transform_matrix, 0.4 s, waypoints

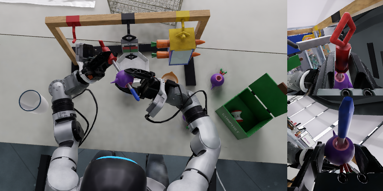R 295 31 257, 4 87 50, 50 -45 74, 48. L 363 73 247, 38 -69 62, -28 56 78, 18. Camera 86 -43 927, 24 2 -97, 10 -100 0
right matrix: -0.868 0.495 0.044 0.295 -0.214 -0.452 0.866 0.031 0.448 0.742 0.498 0.257; gripper: 0.048
left matrix: 0.883 -0.277 0.380 0.363 0.470 0.555 -0.687 0.073 -0.021 0.784 0.620 0.247; gripper: 0.018

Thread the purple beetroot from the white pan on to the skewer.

right matrix: -0.867 0.496 0.040 0.295 -0.219 -0.452 0.865 0.031 0.447 0.741 0.501 0.258; gripper: 0.060
left matrix: 0.882 -0.280 0.380 0.363 0.471 0.554 -0.687 0.072 -0.018 0.784 0.620 0.246; gripper: 0.001
